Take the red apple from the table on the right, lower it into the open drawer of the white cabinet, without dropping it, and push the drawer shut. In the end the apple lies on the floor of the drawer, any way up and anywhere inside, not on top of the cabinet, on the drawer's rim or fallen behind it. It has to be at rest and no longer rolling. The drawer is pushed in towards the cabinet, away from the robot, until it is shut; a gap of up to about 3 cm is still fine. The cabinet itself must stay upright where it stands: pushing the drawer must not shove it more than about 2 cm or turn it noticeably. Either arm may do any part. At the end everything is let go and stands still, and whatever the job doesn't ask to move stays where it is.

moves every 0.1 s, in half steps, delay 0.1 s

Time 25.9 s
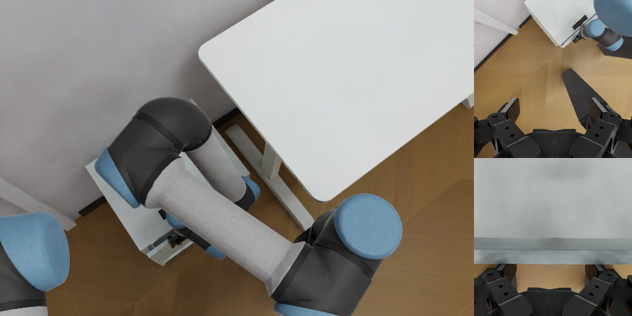C570 R464854316500600499580500560085 L409671281502600498600497492085

R493500512
R494500511
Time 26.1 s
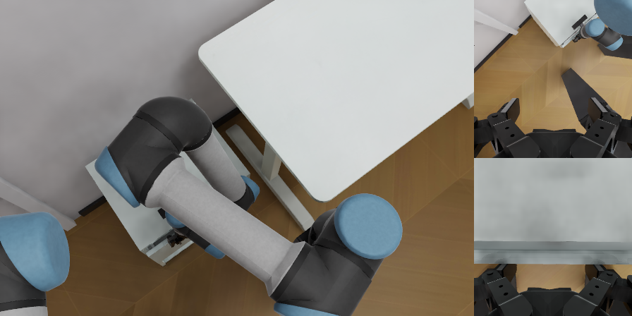C570 R463854316500600499580500560085 L409671281502600498600497492085

R494500511
R494500511
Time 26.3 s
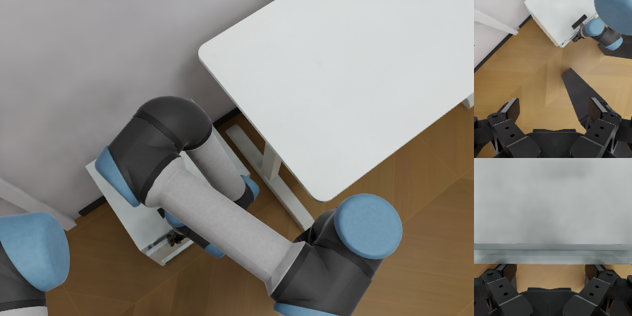C570 R463854317500600499580500560085 L409671281502600498600497492085

R494500511
R492500509
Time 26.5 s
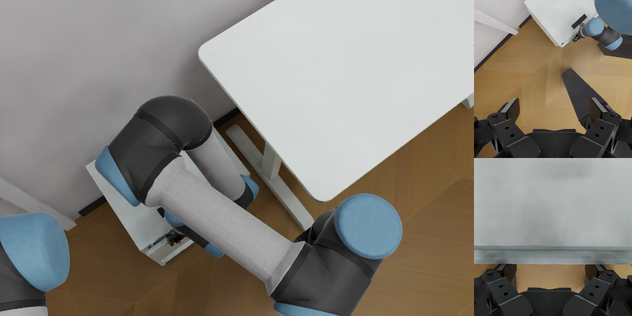C570 R463854317500600499580500560085 L409671281502600498600497492085

R492500509
R492500509
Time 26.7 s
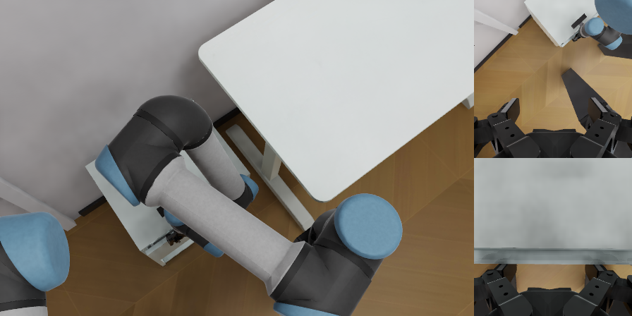C570 R462854317500600499580500560085 L409671281502600498600497492085

R493500512
R494500511
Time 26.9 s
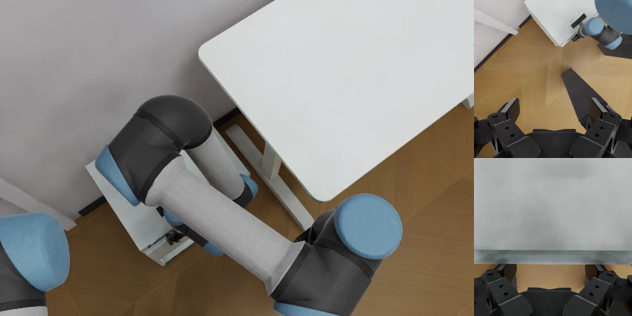C570 R462854318500600499580500560085 L409671281502600498600497492085

R495500509
R497500507
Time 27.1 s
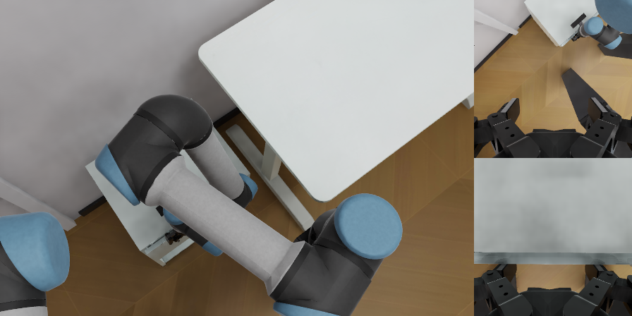C570 R462854318500600499580500560085 L409671281502600498600497492085

R498500506
R497500503
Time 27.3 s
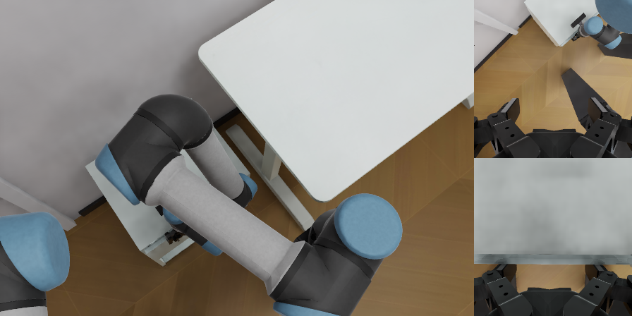C570 R461854318500600499580500560085 L409671281502600498600497492085

hold
hold
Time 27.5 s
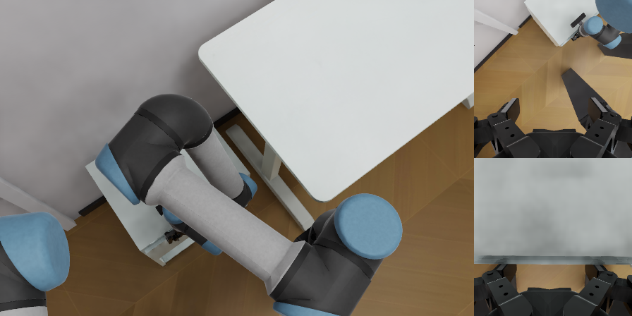C570 R461854319500600499580500560085 L409671281502600498600497492085

R506492492
R513482484
R520460472
R529442461
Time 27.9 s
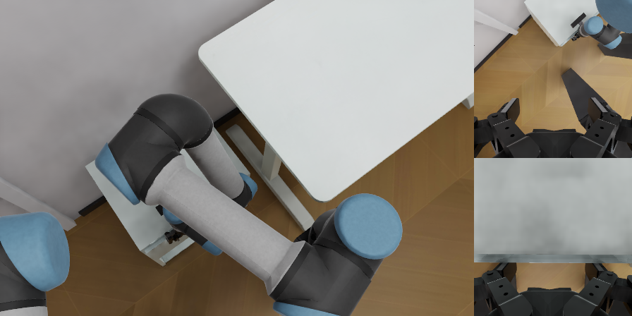C570 R462853318500600499580500560085 L409671281502600498600497492085

R534416455
R538396451
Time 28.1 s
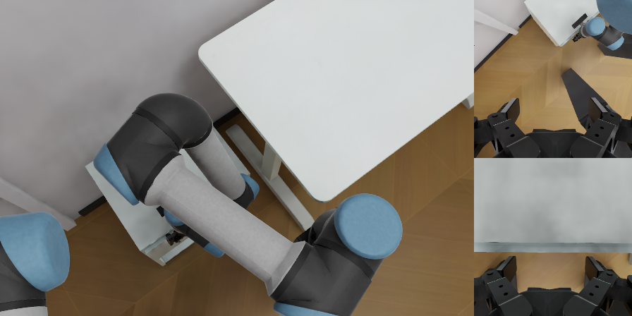C570 R463850316500600499580500560085 L409671281502600498600497492085

R536392452
R534394455
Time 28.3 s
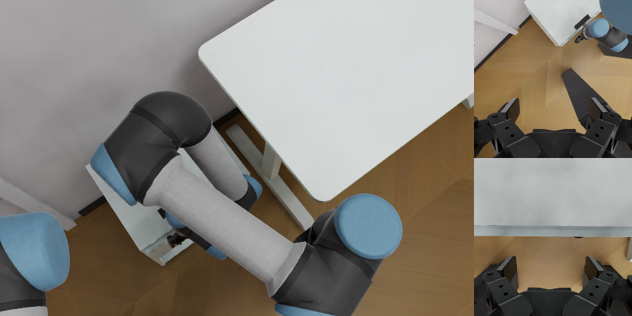C570 R465844314500600499580500560085 L409671281502600498600497492085

R525420466
R517446475
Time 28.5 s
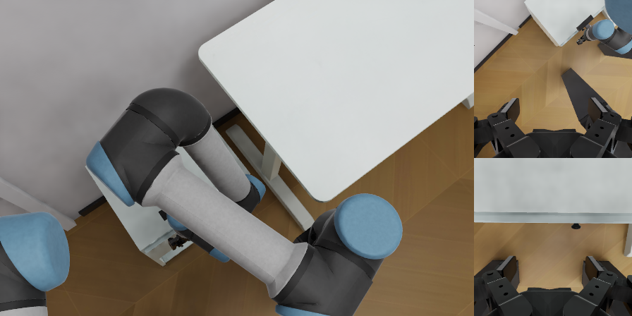C570 R467838311500600499580500560085 L409671281502600498600497492085

R511470483
R506486489
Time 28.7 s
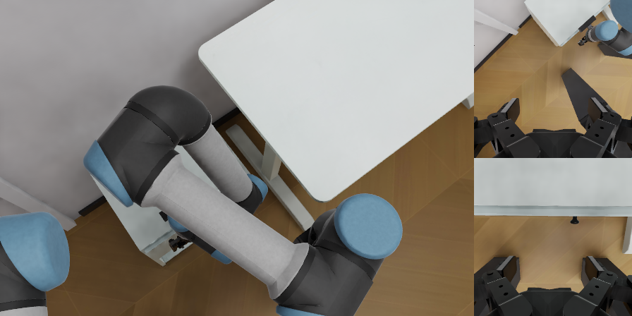C570 R468834310500600499580500560085 L409671281502600498600497492085

R505494494
R504498495
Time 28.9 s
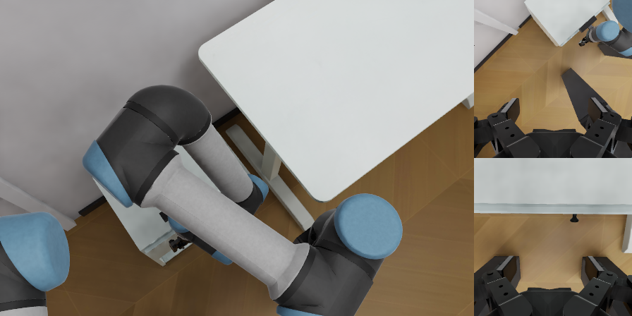C570 R468833309500600499580500560085 L409671281502600498600497492085

R503500497
hold
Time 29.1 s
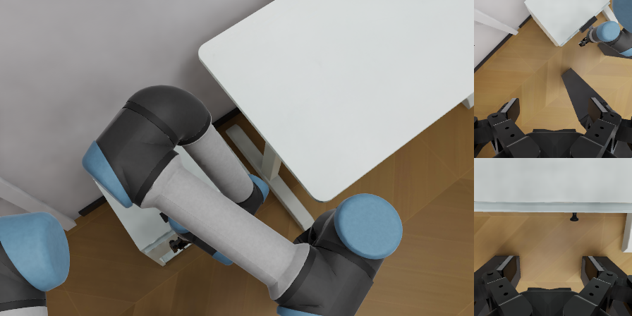C570 R469832309500600499580500560085 L409671281502600498600497492085

hold
hold
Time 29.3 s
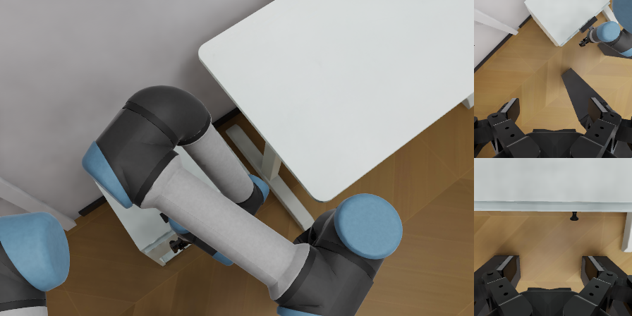C570 R469832309500600499580500560085 L409671281502600498600497492085

hold
hold
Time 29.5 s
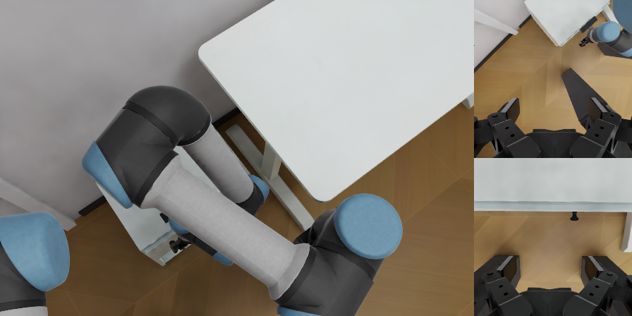C570 R469832309500600500580500560085 L409671281502600498600497492085

hold
hold
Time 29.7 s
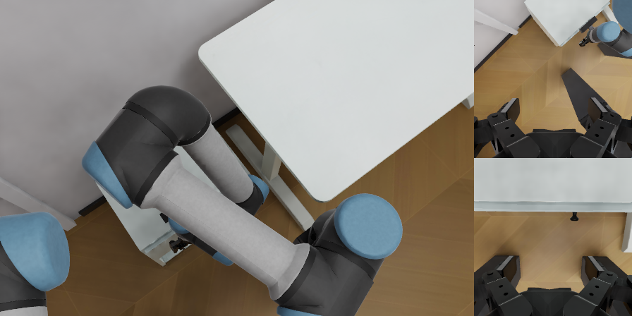C570 R469832309500600500580500560085 L409671281502600498600497492085

hold
hold
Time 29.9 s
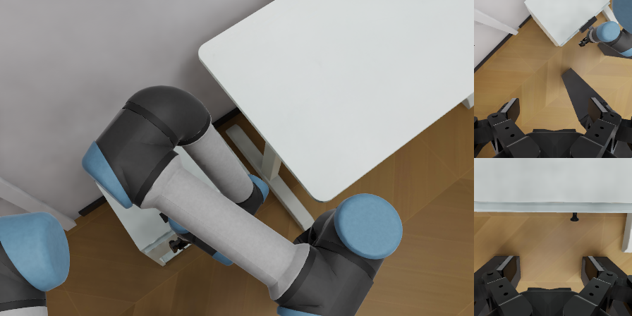C570 R468832309500600500580500560085 L409671281502600498600497492085

hold
hold
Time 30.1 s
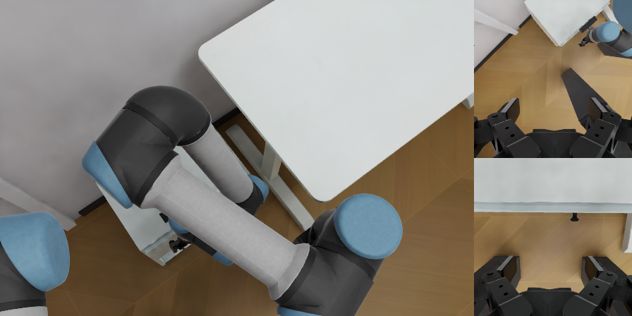C570 R468832309500600500580500560085 L409671281502600498600497492085

hold
hold
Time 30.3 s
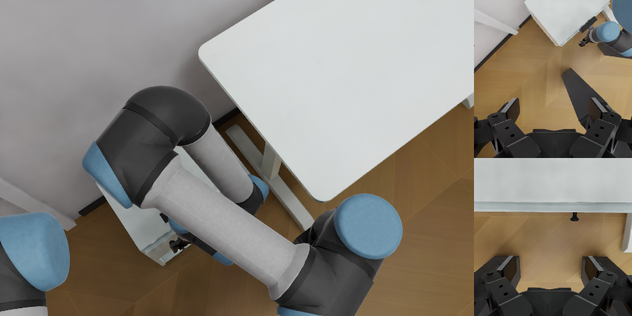C570 R469833309500600500580500560085 L409671281502600498600497492085

done
